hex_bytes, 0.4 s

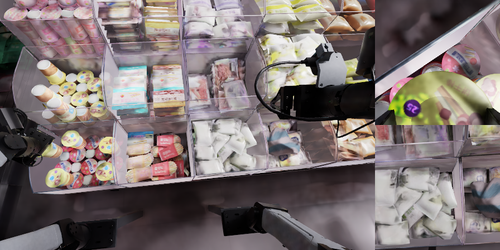R 272 349 213, -4 87 49, 100 2 6, 98. L -497 604 167, -39 89 24, 45 -4 89, 60. Camera 705, 4 92 40, 100 -4 0

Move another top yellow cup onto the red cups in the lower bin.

8008008008008008000007557B698180F8107D57F6
